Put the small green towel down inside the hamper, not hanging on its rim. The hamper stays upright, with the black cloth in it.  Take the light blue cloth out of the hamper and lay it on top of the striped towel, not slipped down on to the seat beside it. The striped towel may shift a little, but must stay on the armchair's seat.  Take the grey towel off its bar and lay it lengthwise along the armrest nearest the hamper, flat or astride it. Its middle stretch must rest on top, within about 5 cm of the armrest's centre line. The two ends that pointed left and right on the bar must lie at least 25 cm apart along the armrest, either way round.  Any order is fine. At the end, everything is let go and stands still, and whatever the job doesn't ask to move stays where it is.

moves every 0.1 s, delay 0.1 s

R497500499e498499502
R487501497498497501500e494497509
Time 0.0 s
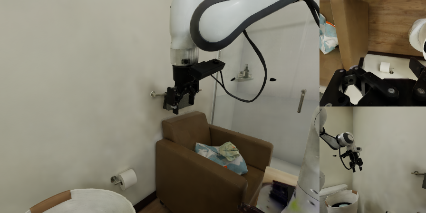C514 R522535380509596526428524435088e622449310

R471503493496493501500e486494519
R451505488494488502500e474491531
R432509484491484503500e461490544
R416515480488481503500e446491553
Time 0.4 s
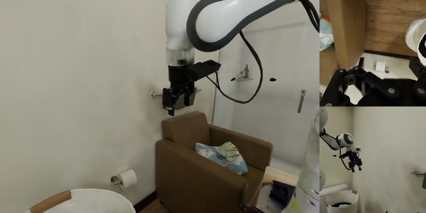C514 R514536376505597524433522429088e617448315

R404523476486479502500e431495558
R395533470485477501500e417502559
R389545465485476500500e405512556
R386557459486476500500e396523549
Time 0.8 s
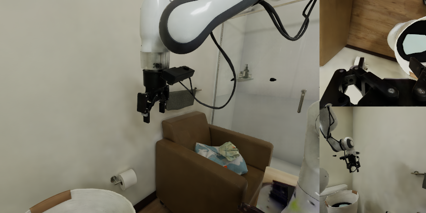C514 R488543367499599514450511414088e600448327

R387569453488476499500e391536538
R417553467491483499500e417531524
R421560463493483499500e418540515
R424566458494482499500e419548505
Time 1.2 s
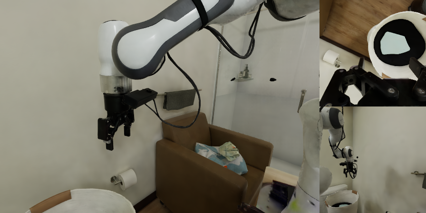C514 R463562353498600504469503405088e575455336

R422578447495479500500e416558496
R426591440496478499500e416568487
R434597439498479499500e421574480
R444595443500480499500e432575475
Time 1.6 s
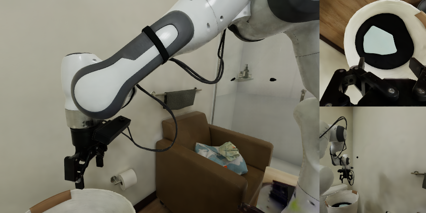C514 R444589333500600499491499400088e553472333

R453585450501482500500e444571473
R462571459501484500500e457563474
R470554469501487501500e469552478
R477535482501491501500e480537485
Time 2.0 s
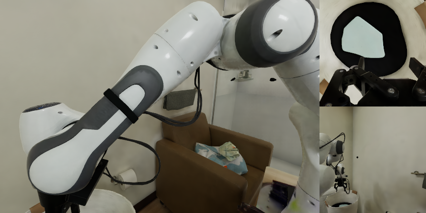C514 R437610320501600500505500400088e541486328

R482517493500495501500e488523491
R486505500500497501500
R489499503
R492497503
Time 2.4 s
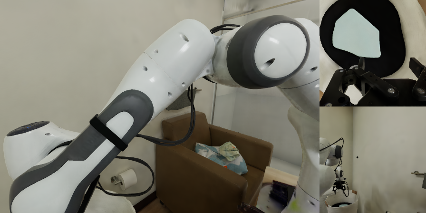C514 R434615318500600501508501400088e538492325

R495499501
R496500501
R497501501
hold
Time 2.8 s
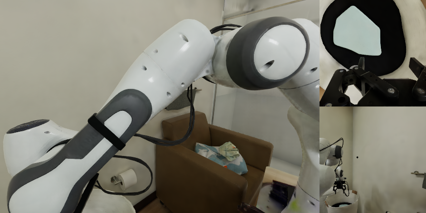C514 R432614318500600500509500400088e537493325

hold
hold
hold
hold
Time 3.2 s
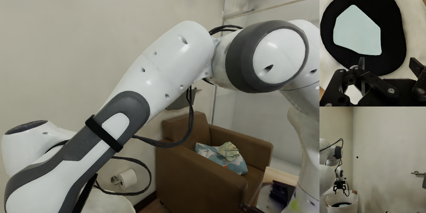C514 R432615318500600500510500400088e537493325

hold
hold
R501514500500500500460
R501529501500500500460
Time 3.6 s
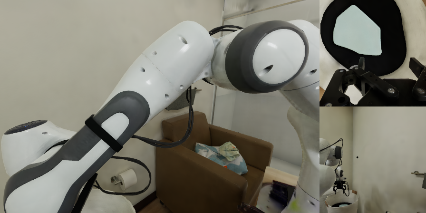C514 R432615318500600501510500400085e537494325

R500543501500500501460
R497540501500500502470
R494543501500500502480
R492543501500500503489
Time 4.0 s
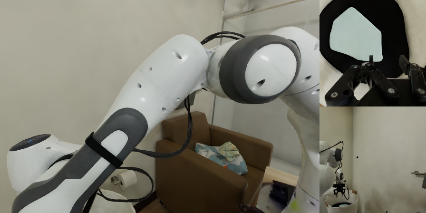C514 R435626318503600501510501400045e535500324

R491546501500500503500
R491537500500500503500
R491539500499500503500
R490539500499500503500
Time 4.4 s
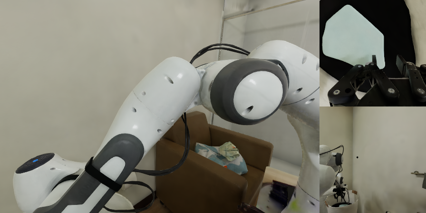C514 R435639319503600501510501400044e532509324

R490534500499501503500
R490534500500501503500
R490531501500501504500
R490527501500501504500
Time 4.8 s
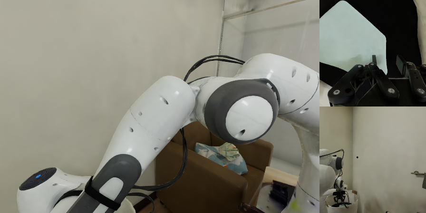C514 R435648319503600501510501400044e531516324

R491519500500501504500
R492516500499501503500
R492513500499501503500
R492512500499501503500
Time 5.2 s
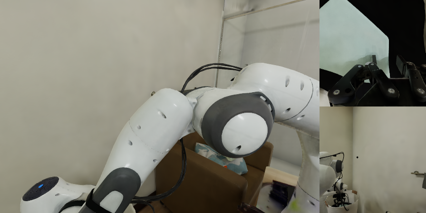C514 R434653319503600501510501400044e530521324

R493512500500501503500
R494512500
R494512500
R494512500500501503500
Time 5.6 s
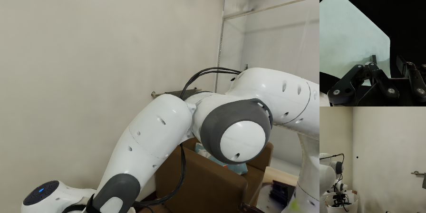C514 R434656319503600501510501400044e530524324

R493509500500501503500
R493507500500501503500
R493504500500501503500
R494502500500501503500
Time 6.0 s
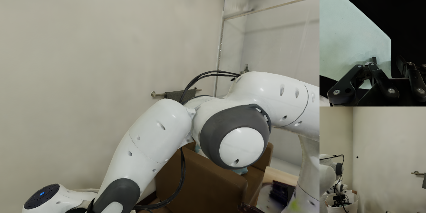C514 R434658319503600501510501400044e530526324

R495502500
R495501500
R496502500
R498501500
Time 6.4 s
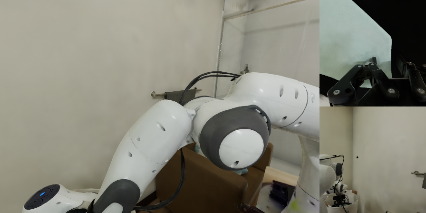C514 R433658319501600501510501400044e530526324

hold
hold
hold
R501500500500500500460
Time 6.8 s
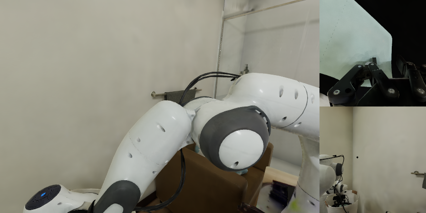C514 R432659319500600501509501400043e530527324

R501500500500500500460
R501500500500500500460
R502501497499500499468
R503501498499500499478
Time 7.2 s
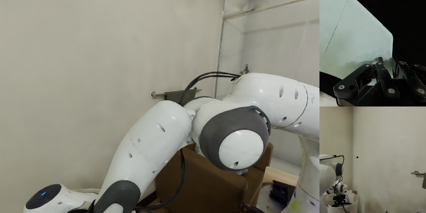C514 R432658318499600501509501400012e530527324

R503501502500500499488
R503501503500500499491
R503501503500500499491
R503501503500500499491
R503500503
R502500502
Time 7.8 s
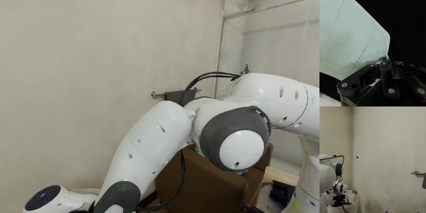C514 R432659318499600501509501400009e530527324

R502500501
R502500501
R502500500
R502500500
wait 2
R503477505
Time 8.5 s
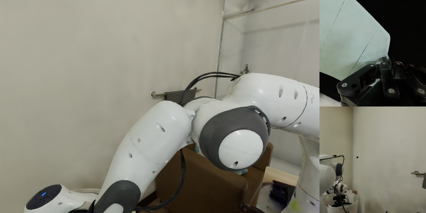C514 R432659319500600501509501400009e530526325

R505454510
R507433515
R508416516
R509431511
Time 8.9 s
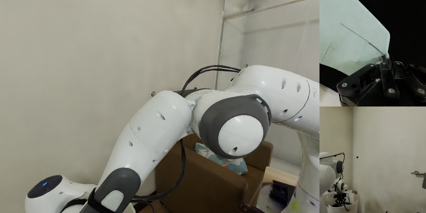C514 R432648323500600501508501400009e531518326

R514430510
R516431510
R518426512
R518419514
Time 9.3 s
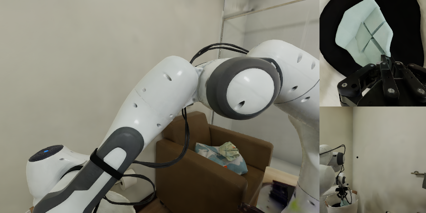C514 R434630327500600501508501400009e534501328

R519414516
R521413516
R523413514
R525415512
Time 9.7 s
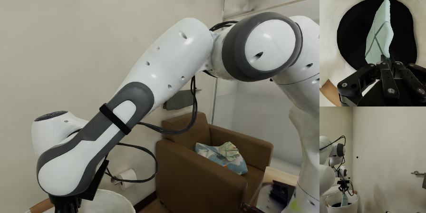C514 R437607333501600501508501400009e542485330

R527416508
R529417506
R532418503
R534419501
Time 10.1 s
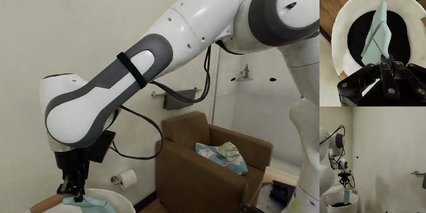C514 R444585336502600501508501400009e553471331

R535420500
R535420499
R526442499
R516463499
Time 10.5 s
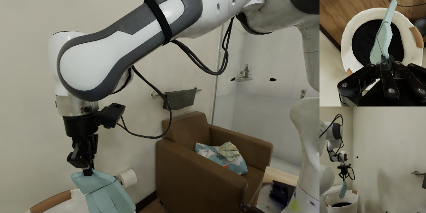C514 R453563336502600501508501400009e564461331

R507483500
R501494500
R498497500
R496495500
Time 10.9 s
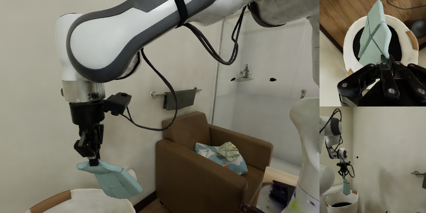C514 R456561336502600501509501400009e569458331

R494494500499499503491
R494494500499500503491
R495495500
R497497499
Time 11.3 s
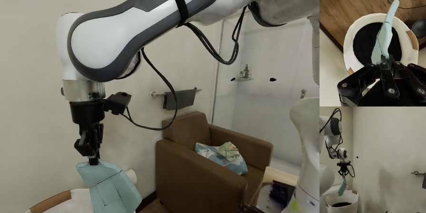C514 R455559336501600501509501400009e569458331

R498499498
R499500497
R500501497
R500501497
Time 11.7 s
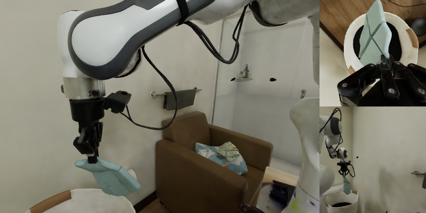C514 R455559336500600501509501400009e569457331

R501501498
hold
hold
hold
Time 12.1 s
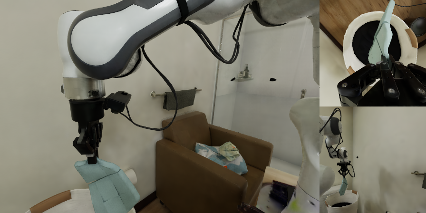C514 R455559336500600500509500400009e569457331

hold
hold
hold
hold
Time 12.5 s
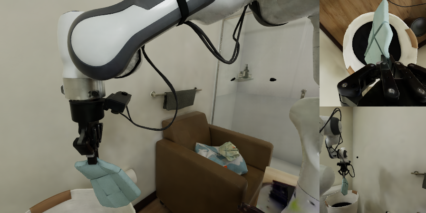C514 R455559336500600500509500400009e569457331

hold
hold
hold
hold
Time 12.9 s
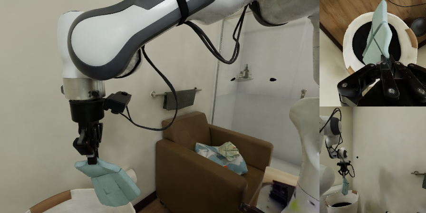C514 R455559336500600500509500400009e569457331

hold
hold
hold
hold
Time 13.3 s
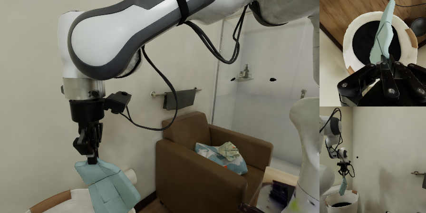C514 R455559336500600500509500400009e569457331

hold
hold
hold
hold
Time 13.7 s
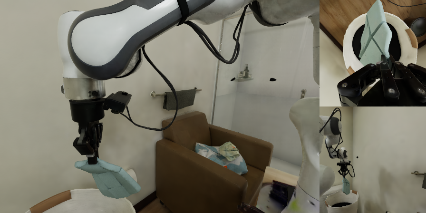C514 R455559336500600500509500400009e569457331

hold
hold
hold
hold
